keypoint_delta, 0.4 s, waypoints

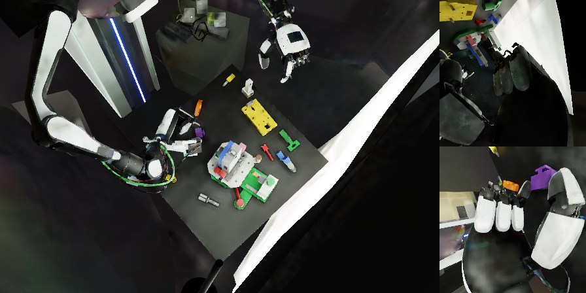R -72 1217 391, 48 88 6, 12 1 -99, 30, tips 37 102 70, 39 46 75, 22 74 5, 36 74 -9, 47 74 -25. L 174 1098 552, -58 46 -68, 67 -21 -71, 59, tips 43 -115 77, 41 -30 81, 28 -73 16, 41 -70 3, 56 -67 -11. Camera 1244, 0 96 27, 100 0 0

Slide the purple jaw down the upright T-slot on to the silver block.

R516419496511499420489497481 L500500500503499497496501503t500501500i500500500
